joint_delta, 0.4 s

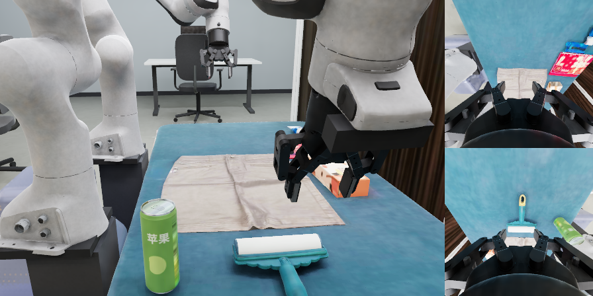R joints -13 8 -25 -122 21 113 -9, 433 -503 212, -1 36 -93, -100 -8 -2, 64. L joints 9 -25 22 -148 -16 112 -102, 336 363 261, 2 -44 -90, 100 5 0, 63. Camera 285 -919 408, 5 95 -31, 100 -5 0

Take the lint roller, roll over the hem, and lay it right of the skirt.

R507482499474479520527499 L500500500500500500500501
